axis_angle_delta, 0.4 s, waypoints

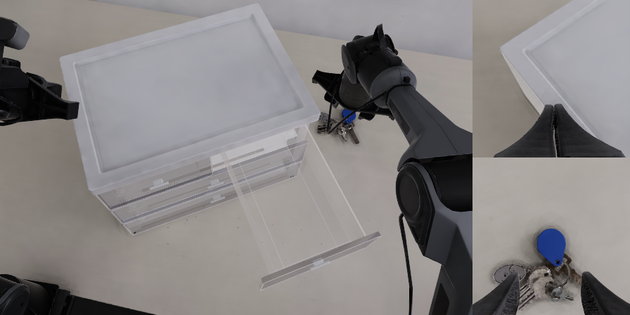R 481 -183 71, 28 -12 -95, -35 -94 1, 46. L 266 263 282, 64 -7 -77, -10 -99 1, 0. Camera 12 -49 708, 44 9 -89, 21 -98 0

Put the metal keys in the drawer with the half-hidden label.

right position: 2.4 -0.9 -2.7; rotation: 0.17 0.08 -0.98 3.0
left position: 0.0 0.0 0.0; rotation: -0.35 0.82 -0.46 0.1
